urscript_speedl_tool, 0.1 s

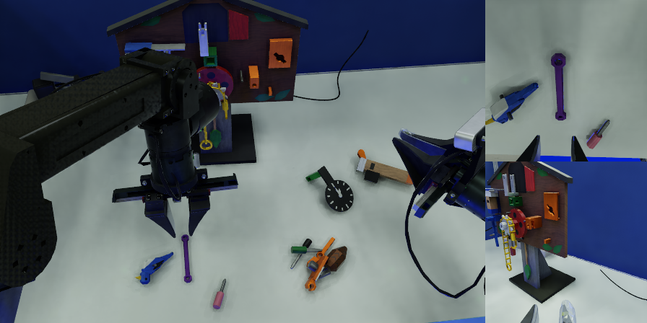R 224 430 435, -70 -8 71, 71 0 70, 14. L -90 550 368, 4 97 -25, 99 0 14, 21. Camera 618, 0 73 68, 100 0 0

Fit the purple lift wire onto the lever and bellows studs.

speedl(in_tool([0.000, 0.000, 0.000, 0.00, 0.00, 0.00]), a=5) # right
rq_move(218) # right
speedl(in_tool([0.004, -0.001, 0.005, 0.00, 0.00, 0.00]), a=5) # left
rq_move(199) # left
